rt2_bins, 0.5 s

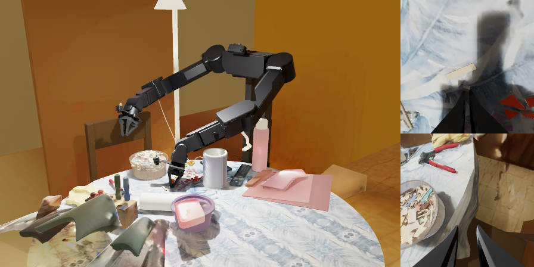R 598 -278 147, 65 30 -70, 25 -95 -17, 24. L 636 82 14, 31 -6 -95, -71 -68 -19, 5. Camera 1701 1209 811, -70 -63 -34, -67 74 0

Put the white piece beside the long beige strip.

0 128 128 128 128 128 128 194 134 122 128 128 128 128 243
